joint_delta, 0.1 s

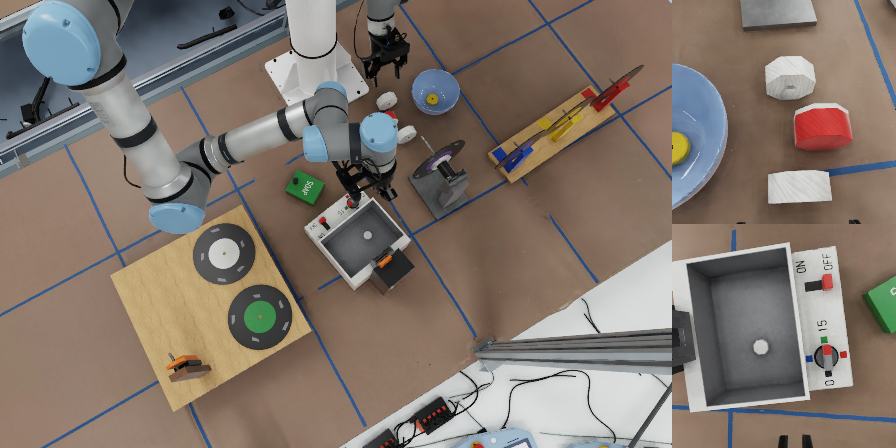R joints 40 -41 104 -112 114 150, 480 -75 231, 3 5 -100, -100 -2 -3, 13. L joints 11 -100 -129 -88 -57 -90, 159 166 94, 40 -6 -91, -13 -99 1, 72. Camera 787 -377 1445, -22 13 -97, 50 86 0

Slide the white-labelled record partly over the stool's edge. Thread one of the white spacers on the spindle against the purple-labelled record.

R548360578540526458496 L507473507539496464504
